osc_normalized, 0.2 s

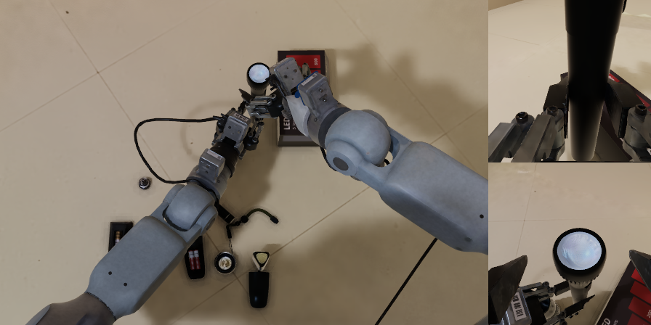R 570 -111 356, 68 40 -61, 50 -87 -1, 91. L 583 -115 208, 79 -55 -26, -57 -82 0, 28. Camera 97 -21 1460, 27 -3 -96, -12 -99 0

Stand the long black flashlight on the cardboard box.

[0.015, 0.004, -0.015, -0.006, -0.002, 0.001, -0.78, 0.000, 0.000, 0.000, 0.000, 0.000, 0.000, 1.00]
